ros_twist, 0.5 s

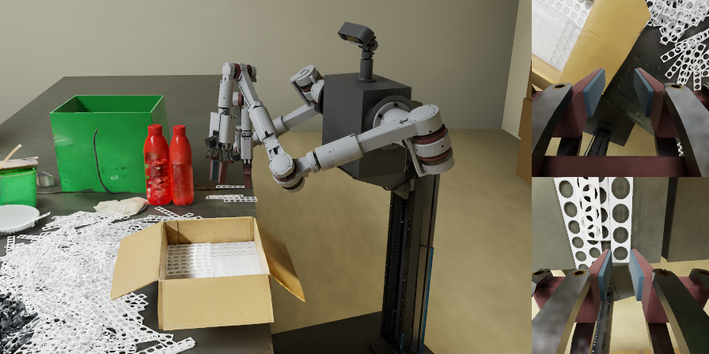R 289 -323 44, 0 0 -100, -35 -94 0, 20. L 498 31 218, 16 12 -98, 35 -93 -6, 34. Camera 941 1678 839, -32 -88 -34, -94 34 0

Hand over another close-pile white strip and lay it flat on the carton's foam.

right_twist: {linear: {x: 0.045, y: 0.067, z: 0.011}, angular: {x: 0.08, y: -0.08, z: 0.13}}
right_gripper: {position: 0.018}
left_twist: {linear: {x: 0.000, y: 0.000, z: -0.001}, angular: {x: 0.00, y: 0.00, z: 0.00}}
left_gripper: {position: 0.035}
